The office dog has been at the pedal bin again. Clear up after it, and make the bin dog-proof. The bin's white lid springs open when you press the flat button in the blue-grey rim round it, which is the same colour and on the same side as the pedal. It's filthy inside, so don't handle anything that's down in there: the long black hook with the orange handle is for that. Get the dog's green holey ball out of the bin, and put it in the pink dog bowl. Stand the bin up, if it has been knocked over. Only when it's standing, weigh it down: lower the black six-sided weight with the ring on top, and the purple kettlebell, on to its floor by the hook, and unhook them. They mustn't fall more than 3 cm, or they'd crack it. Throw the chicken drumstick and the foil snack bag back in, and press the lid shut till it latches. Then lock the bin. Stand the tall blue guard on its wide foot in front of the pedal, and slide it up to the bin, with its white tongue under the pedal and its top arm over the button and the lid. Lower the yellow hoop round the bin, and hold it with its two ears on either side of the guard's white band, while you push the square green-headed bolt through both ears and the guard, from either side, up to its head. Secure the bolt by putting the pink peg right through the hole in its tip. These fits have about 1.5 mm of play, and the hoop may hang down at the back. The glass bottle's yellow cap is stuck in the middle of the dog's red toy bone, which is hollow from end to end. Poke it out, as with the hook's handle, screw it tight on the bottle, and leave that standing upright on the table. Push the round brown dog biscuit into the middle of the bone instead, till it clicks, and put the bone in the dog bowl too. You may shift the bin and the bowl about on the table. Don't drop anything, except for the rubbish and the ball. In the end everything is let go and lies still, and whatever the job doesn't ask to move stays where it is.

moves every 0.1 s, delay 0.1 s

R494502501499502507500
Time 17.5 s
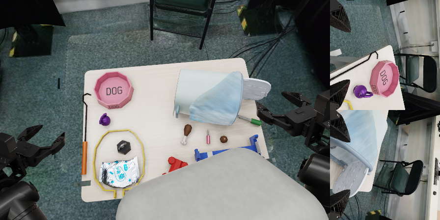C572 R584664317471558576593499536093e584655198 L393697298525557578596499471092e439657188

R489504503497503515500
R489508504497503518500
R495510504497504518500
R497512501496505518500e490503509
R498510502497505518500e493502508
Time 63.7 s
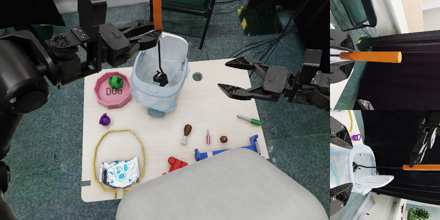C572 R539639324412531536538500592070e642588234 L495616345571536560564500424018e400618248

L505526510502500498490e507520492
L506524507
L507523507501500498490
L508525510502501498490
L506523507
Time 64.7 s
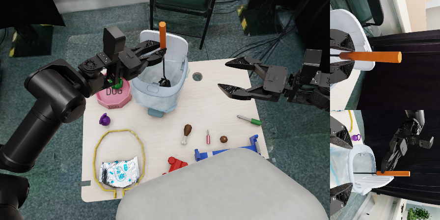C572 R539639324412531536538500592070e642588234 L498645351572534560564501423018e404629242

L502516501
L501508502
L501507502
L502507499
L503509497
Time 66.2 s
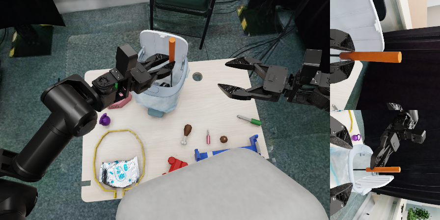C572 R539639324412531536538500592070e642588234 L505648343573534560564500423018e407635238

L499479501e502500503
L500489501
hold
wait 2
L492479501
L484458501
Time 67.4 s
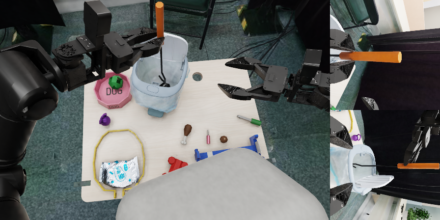C572 R539639324412531536538500592070e642588234 L496617343572536559564500423018e404624248

L495437504
L487443503502497499490
L476449503501495499490
L466470503501494499490e477475493
L463486503501493499490e468482479
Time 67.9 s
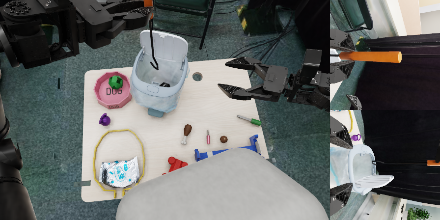C572 R539639324412531536538500592070e642588234 L489591343570535562567499425018e406613258

L458503503500492502490
L461504501500493501490
L461503500500492500490
L461504499499492500490e476493471
L465511495500493500490e476497465
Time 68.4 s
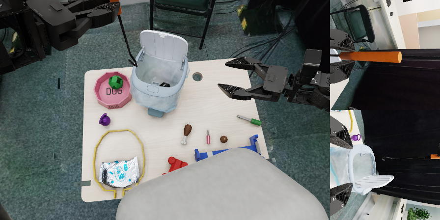C572 R539639324412531536538500592070e642588234 L472590343562535570575500433018e395609248

L467521492500492501490
L472527489499493501490
L477528488499494500490
L480531487499494500490
L483535485499494500490
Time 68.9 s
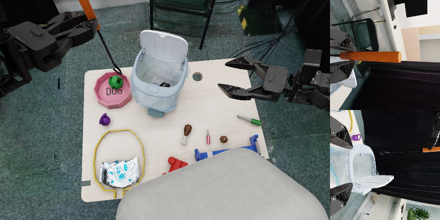C572 R539639324412531536538500592070e642588234 L457599338553535577583500444018e387612229

L483533484500494501490
L484533483499494500490
L485531482499494499490
L486528478500495500490
L488526474500497500490
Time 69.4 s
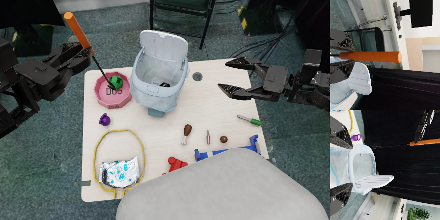C572 R539639324412531536538500592070e642588234 L449615329544535582588500452018e389623211

L489524473500497499490
L492521470499497499490
L495517465
L495514466
L495520473
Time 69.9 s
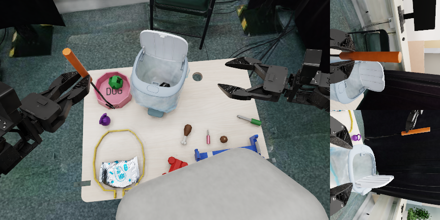C572 R539639324412531536538500592070e642588234 L446625314542535583589500455018e398633193

L497524480
L500524483
L501516489
L501514495
L501514499e501493487
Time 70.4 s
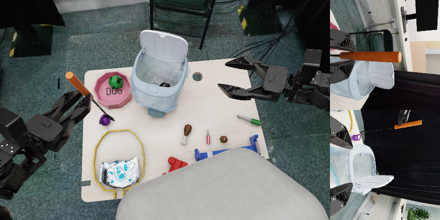C572 R539639324412531536538500592070e642588234 L445633306541536584590500456018e406636177

L502516499e500493488
L500515498
L501511499
L501509499
L501508499
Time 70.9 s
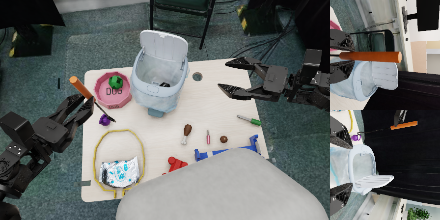C572 R539639324412531536538500592070e642588234 L445639306541535584590500456018e407634173

L500508499
L500508500
L500507500e497494496
L501504499e496494496
L501503499
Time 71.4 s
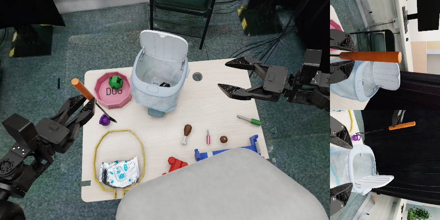C572 R539639324412531536538500592070e642588234 L445641306542535584590500456018e407633171

hold
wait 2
L496508502
L491515503
L488521503
L489520504
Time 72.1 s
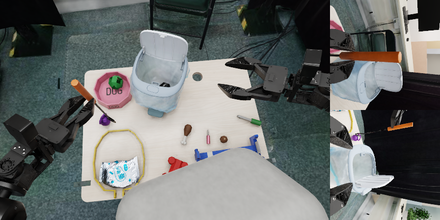C572 R539639324412531536538500592070e642588234 L443645307542535584590500456018e407632170

L488514505
L488507506
L487502507
L486499508
L486498507
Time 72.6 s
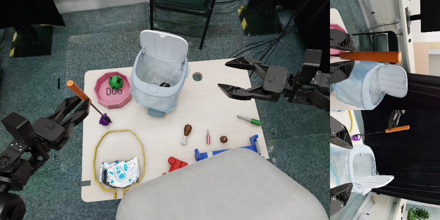C572 R539639324412531536538500592070e642588234 L438650309542536583590499455018e406631171

L486497507
L491492505
L496486503
L499482501
L499479501
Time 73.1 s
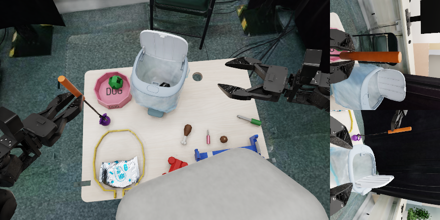C572 R539639324412531536538500592070e642588234 L433647311542536583590499456018e404631174

L500470502
L500460503
L499455503503499502490
L499455503503499502490
L499469503503500501490
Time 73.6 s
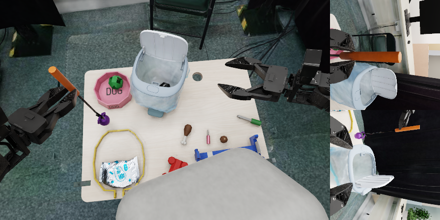C572 R539639324412531536538500592070e642588234 L433634311541538583590498456018e400630178

L498484503503500501490
L499495501
L500495501
L500495501
L500495501
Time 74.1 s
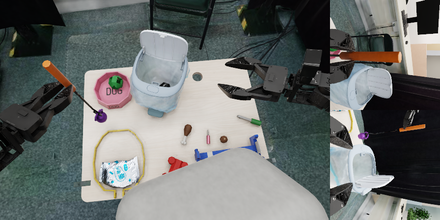C572 R539639324412531536538500592070e642588234 L433629311541537583590499456018e399630181

L500495501
L499495501
L499496501
L500497501
L500498501
L500498501
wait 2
L504497515501502500490
L507496529501504500490
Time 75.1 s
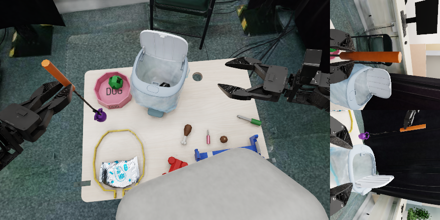C572 R539639324412531536538500592070e642588234 L433629311541536584590500456018e399630181

L509496536500505500490
L507497524500503500490
L508496524500503500490
L510496530500504500490
L510494536500505501490
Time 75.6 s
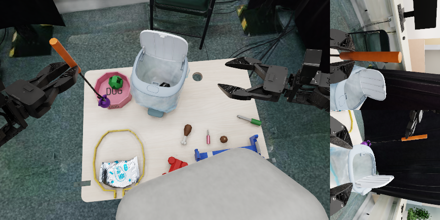C572 R539639324412531536538500592070e642588234 L436627325546535582587500451018e391625195

L506496524500503500490
L510483525500505500490
L518470531500509500490
L520453525501510501490
L519446513501509501490e501479542
